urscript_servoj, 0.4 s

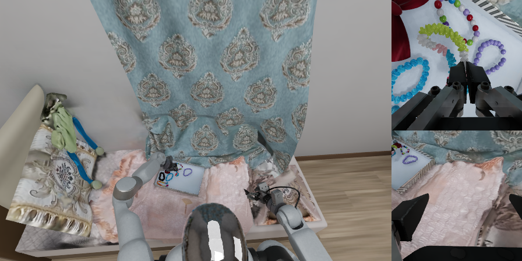R joints -105 43 56 128 47 -34 -8, 413 -315 275, 77 25 -58, 30 -95 -2, 98. L joints -11 -69 78 -41 -133 40 -10, 671 130 69, 24 -37 -90, 6 -92 39, 6. Camera -69 42 1345, 66 -4 -75, -7 -100 0
servoj([-1.8284, 0.7558, 0.9794, 2.2289, 0.8161, -0.5948, -0.1405]) # right
rq_move(0) # right
servoj([-0.1864, -1.2007, 1.3570, -0.7155, -2.3226, 0.6896, -0.1758]) # left
rq_move(241) # left

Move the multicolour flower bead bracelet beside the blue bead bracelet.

servoj([-0.1713, -1.2151, 1.4053, -0.6878, -2.3296, 0.6574, -0.1200]) # left
rq_move(255) # left
